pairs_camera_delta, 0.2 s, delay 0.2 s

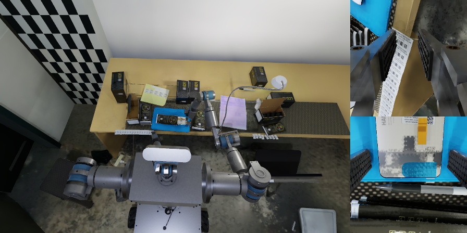R 92 36 1458, -18 46 87, 8 -87 48, 82. L -163 138 1390, -20 -18 96, 21 95 22, 25. Camera 1307, 2 -48 -88

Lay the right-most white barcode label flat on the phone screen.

R: position x=+0 y=+0 z=+0 grip=+2 | L: position x=-1 y=+1 z=+6 rotation rx=-0.1 ry=+0.0 rz=+0.0 grip=-16
